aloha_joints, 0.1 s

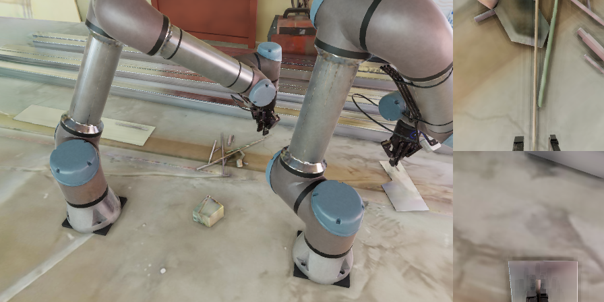R joints 44 -80 127 -138 -89 120, 402 -555 32, 0 0 -100, 25 -97 0, 5. L joints 35 -62 98 -125 -90 -16, 457 -102 49, 0 0 -100, 63 78 0, 24. Camera -533 -204 795, 74 18 -65, 23 -97 0
[0.604, -1.085, 1.707, -2.182, -1.571, -0.280, 0.28, 0.770, -1.393, 2.218, -2.401, -1.562, 2.098, 0.05]

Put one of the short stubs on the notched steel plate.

[0.595, -1.097, 1.763, -2.226, -1.571, -0.279, 0.10, 0.764, -1.377, 2.237, -2.435, -1.562, 2.083, 0.00]
